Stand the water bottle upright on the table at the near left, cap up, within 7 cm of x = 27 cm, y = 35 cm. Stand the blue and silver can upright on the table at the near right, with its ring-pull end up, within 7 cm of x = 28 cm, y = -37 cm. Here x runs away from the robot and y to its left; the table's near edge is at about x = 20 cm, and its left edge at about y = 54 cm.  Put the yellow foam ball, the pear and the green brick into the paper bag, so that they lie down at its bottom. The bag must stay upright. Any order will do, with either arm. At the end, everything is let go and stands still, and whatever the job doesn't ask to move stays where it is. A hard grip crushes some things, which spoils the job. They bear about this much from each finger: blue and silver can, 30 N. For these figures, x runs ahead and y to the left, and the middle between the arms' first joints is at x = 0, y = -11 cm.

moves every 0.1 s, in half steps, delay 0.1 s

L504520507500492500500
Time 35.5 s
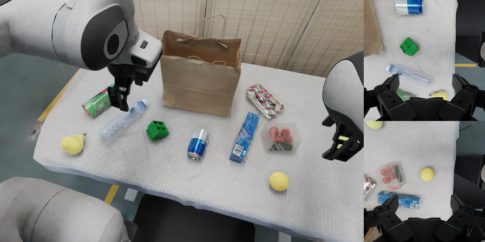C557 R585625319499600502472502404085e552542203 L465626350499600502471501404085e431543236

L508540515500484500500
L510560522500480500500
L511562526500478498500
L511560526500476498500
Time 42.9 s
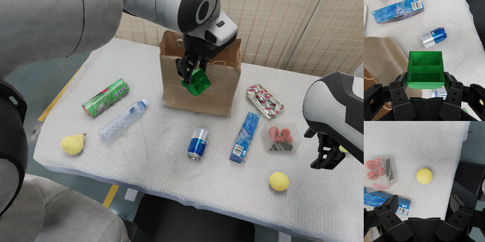C557 R585642320497600495489495401085e557537214 L507625371501600499434500425056e446534272

R500546506497488503500 L526450539498532500490
R499546504496488501500 L525450541498532500490
R500546506496488501500 L520456546498536500490
R500544506496488501500 L515460552498538499490
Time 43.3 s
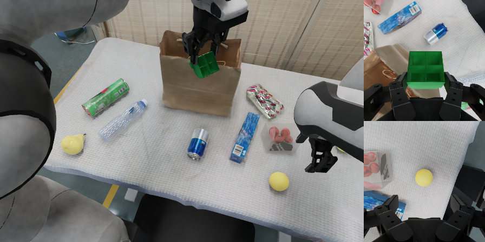C557 R584652321495600492499492400085e560535223 L513615379500600498417499444056e449535279

R501546504495486503500 L510468555498536499490
R499546504495486503500 L509472560500536500490
R499546504496488501500 L506480563500538500490
R499544504496488501500 L504486563498538500490
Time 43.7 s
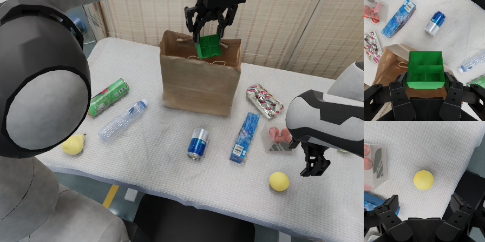C557 R584661321495599487509488401085e562534232 L516608391500600498405500470056e453537290

R499546502496488501500 L498494565498536500490
R500546502497488503500 L500498564500536500490
R501526504499492502500 L501498535500522500490
R500522502498494500500 L499504529500518500490
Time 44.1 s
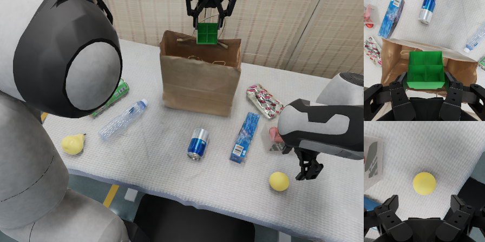C557 R584671321495599484518485403085e564534242 L516608404500600497400500498056e457541302

R498522500496492501500 L499510529500524500490
R498532499496492501500 L499514537500522500490
R501520504 L500510523500512500490
R501510504500496500500 L502506508500510500490
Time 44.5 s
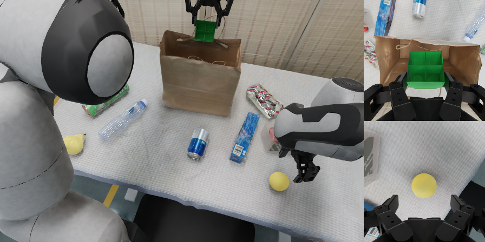C557 R584677321495598482523483404085e566535248 L515611412499600497401499513056e458545308

R500510500499496502500 L501508504500514500490
R500516498498496500500 L500516508500512500490
R498514500 L500514508500508498490
R498512500500496500500 L501510506500508500490
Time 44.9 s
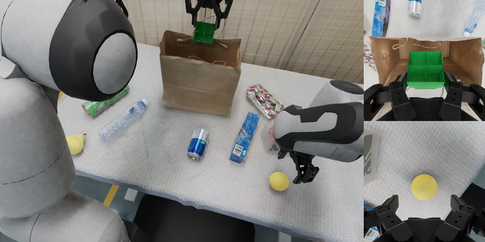C557 R584679321495598481525483405085e566535251 L515614413499600496402499521056e459546310

R500510500 L501508504500510500490
R500512500498496500500 L503510505502510500490
R500510500 L501508506501506498490
R500506502
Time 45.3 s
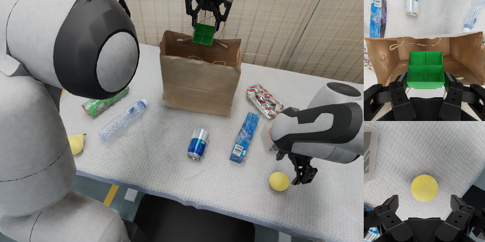C557 R583681321495598480527482406085e566535252 L515616415499600497404500527056e459547311

hold
L503496497
L503496497
hold
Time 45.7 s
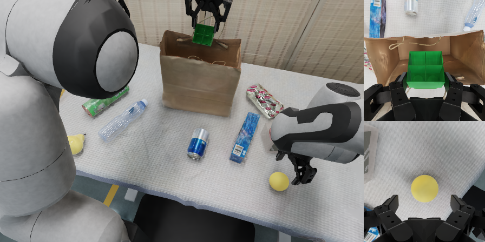C557 R583681321495598480528482406085e566535253 L515616415499600497404500528056e459547311

hold
hold
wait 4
L500522498
L500542498
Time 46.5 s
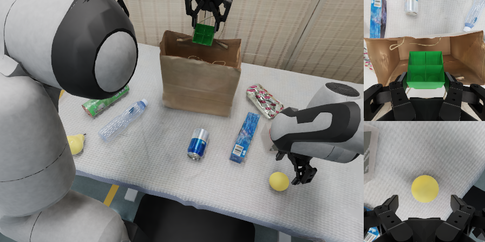C557 R583681321495598480528482406085e566535254 L515617414499600497404500528056e459546311

L499562494
L499562494
L498562492
L498560490
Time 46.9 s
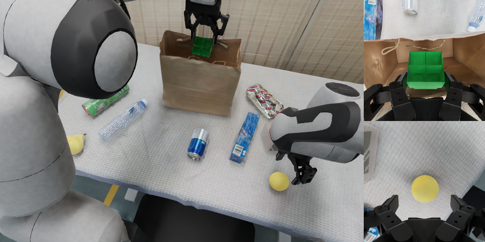C557 R583681321495598480528482406085e566535254 L515629413499600496404500528056e459546311

L498562490
L498562492
L500562494
L500562494
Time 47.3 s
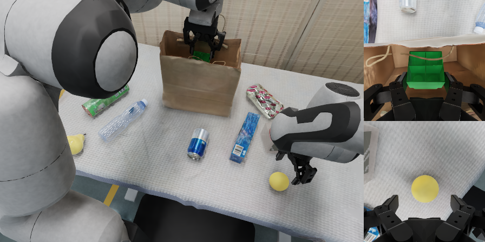C557 R583681321495598480528482406085e566535254 L515642411500600496404501528056e459547311

L499562494
L499562494
L499564494
L499564494
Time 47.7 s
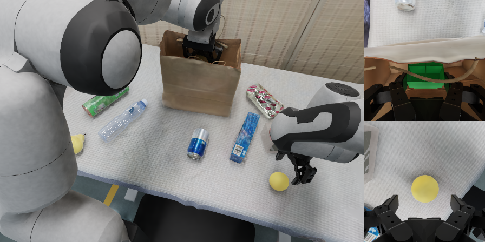C557 R583681321495598480528482406085e566535254 L514653409500600496404501528056e460548313

R499514496 L500558498
R498526492 L500548500
R496530493 L500538502
R497526495 L500530500
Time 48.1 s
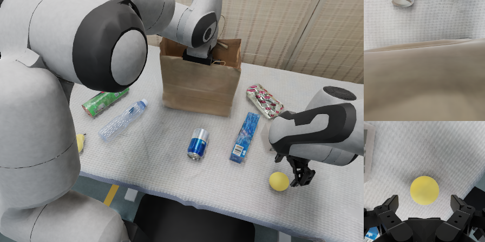C557 R583685320495598480528482406085e567536256 L514667407500600496404501528056e461551317

R497520497 L499524502
R499520494 L499520502
R499516496 L499516504
R497514497 L500514502
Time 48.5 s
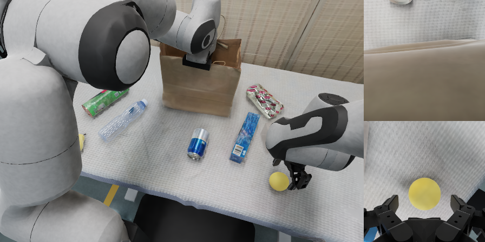C557 R583689319496598480528482406085e568537260 L514671407500600496404501528056e461552318

R497514497 L500514502
R497514497 L500516502
R499514496 L501516504
R500508498 L499510504
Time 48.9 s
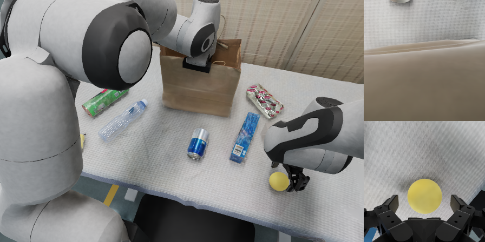C557 R583692318496598480528482406085e568538263 L514674407500600496404501528056e462553319

L499502504
L499504502
L499504502
L499504502
L499504502
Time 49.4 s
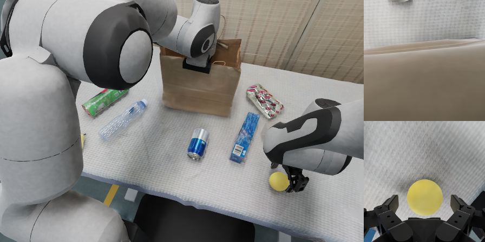C557 R583693318495598480528482406085e568538264 L514674407500600497404501528056e462553320

hold
hold
hold
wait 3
R500500500500500500460 L500502500500502500529
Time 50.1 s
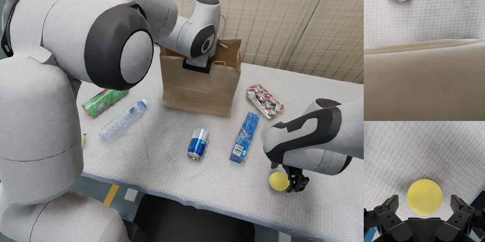C557 R583693318495598480528482406085e568538264 L514675407499600497404500528056e462553320

R500500500500500500460 L500500500500502500529
R500498500500500500460 L500474502500500500529
R500498500500500500460 L500448502500500500521
R500498500500500500460 L500424500498500500512
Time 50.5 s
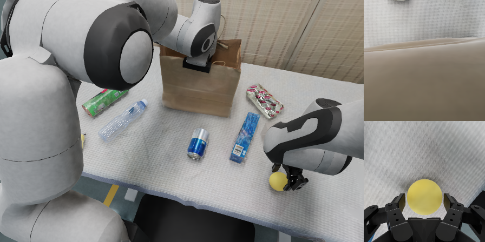C557 R583693318495598480528482406059e568538263 L514672408499600497404500528077e462553319

R500500500500500500460 L501420498
R500500498500500500460 L503426497
R500500498500500500460 L501430498
R500484500500500500460 L501426498
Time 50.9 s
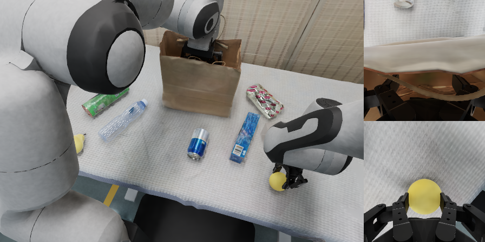C557 R583692318495598480528482406048e568538262 L514657409499600497404500528085e460549314

R500468500500500500460 L501424498
R495450505 L503426497
R490446509 L501426498
R480452518 L499426496
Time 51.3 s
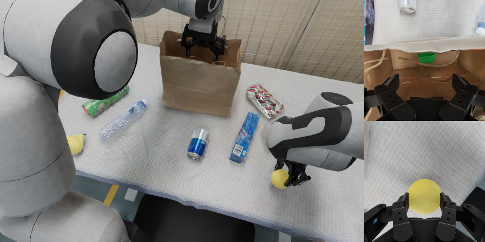C557 R582685319495598480528482406048e567536256 L514643409499600497404500528085e459546310

R473458525 L499426496
R471462530 L486432485498496499500
R471460530 L473438476497492497500
R472458530498504500490 L454456464494480493500
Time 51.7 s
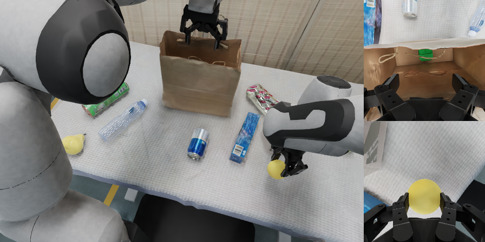C557 R577677324495598480528482406048e565535251 L513629409499600497403500526085e457544306

R472458530498506500490 L447470460493470489500
R475460531498514500490 L442486459491466488500
R475460533498522499490 L443490461493466487500
R475458533496524499490 L443494461493466487500
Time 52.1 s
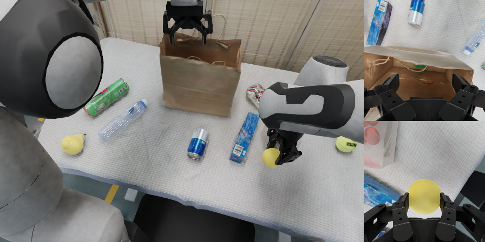C557 R571668330493598480520481404048e563535249 L501623402508599492400508503085e451539297

R473458534496524499490 L443498463493466487500
R475460533496524499490 L443502463493468487500
R480462534496524499490 L446504464493468487500
R480460536496524499490 L445506462493466487500
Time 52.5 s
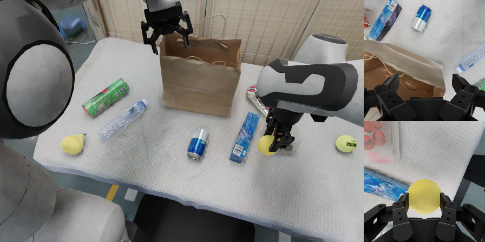C557 R566659337490597479502479402048e563535249 L488624395518598489404515476085e446536288

R481460538495524497490 L445508462493466487500
R480460536495522497490 L446510464493466489500
R480460536495522497490 L446512466493466489500
R485458537495524497490 L446512466493466487500
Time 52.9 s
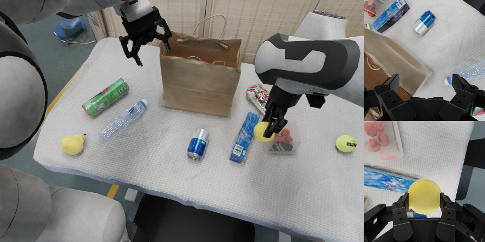C557 R562651344488597478484476404048e563535252 L475627389529595490416520450085e443534280

R485458537495524497490 L446512464495466487500
R485460537498524499490 L446514466495466487500
R485460537497524497490 L450514465493466487500
R487460538497524497490 L448518468493468487500
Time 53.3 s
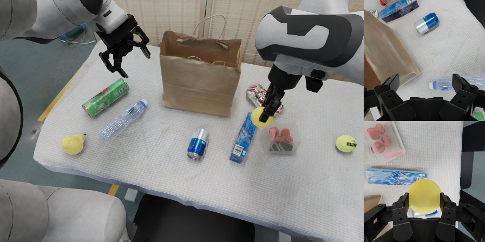C557 R559642352485596478467474409048e563536255 L463630382539592494434523428085e440534272

R486460541497522497490 L448516468495468489500
R488460540497524497490 L448516466495466489500
R487460538497524497490 L450516465493466487500
R487460538497522497490 L450520467493466487500
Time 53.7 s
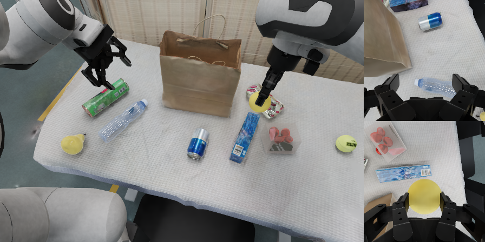C557 R556634360484597479450474417048e563536258 L450635376547588500457523413085e439534266

R488462540497524495490 L451520469493466489500
R488462540499524494490 L450518467495466489500
R488460542499524494490 L450518465495466487500
R489462540499524494490 L450520465495466487500
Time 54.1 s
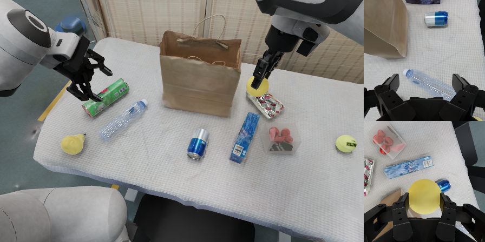C557 R554626367483597481437475426048e563537262 L440639370553585507481520404085e438534262

R489464544499524494490 L452522467493466489500
R487466545500526494490 L455520468493466489500
R486466543500526494490 L454520466495468489500
R486468543500526494490 L454522466495466489500
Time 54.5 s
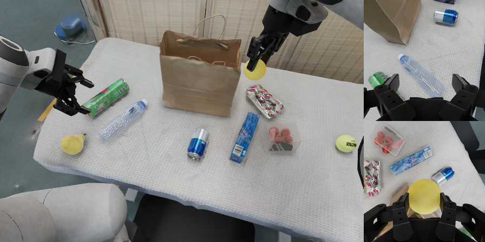C557 R551619376483597484423477440048e563539267 L428645363556581517509515401085e437535258

R483470546500528494490 L454522466495466489500
R481472546500528494490 L454522466495466489500
R479472547502528493490 L454524466495466487500
R479474547502530493490 L454526466493466489500
